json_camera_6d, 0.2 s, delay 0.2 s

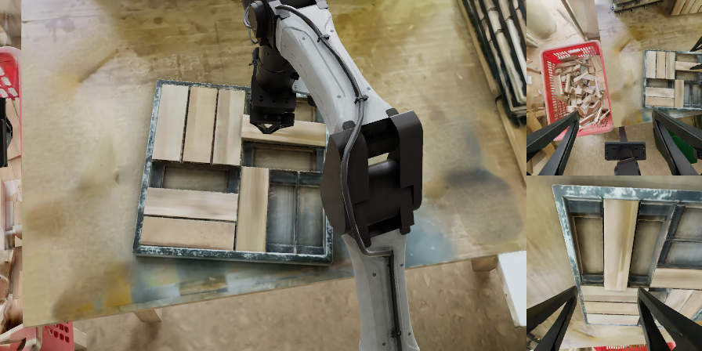R 9 -114 890, -9 37 92, -3 93 -38, 81. L -323 -47 569, -10 -10 99, 99 1 10, 98. Camera 852, 8 -39 -92
{"right": {"position": [0.009, -0.114, 0.890], "rotation": [0.995, 0.061, 0.074, -0.029, 0.926, -0.375], "gripper": 0.081}, "left": {"position": [-0.323, -0.047, 0.569], "rotation": [0.015, -0.995, -0.097, 0.995, 0.005, 0.102], "gripper": 0.098}}

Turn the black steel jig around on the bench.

{"right": {"position": [0.009, -0.107, 0.891], "rotation": [0.997, 0.056, 0.061, -0.026, 0.913, -0.407], "gripper": 0.080}, "left": {"position": [-0.323, -0.047, 0.569], "rotation": [0.015, -0.995, -0.097, 0.995, 0.005, 0.102], "gripper": 0.098}}
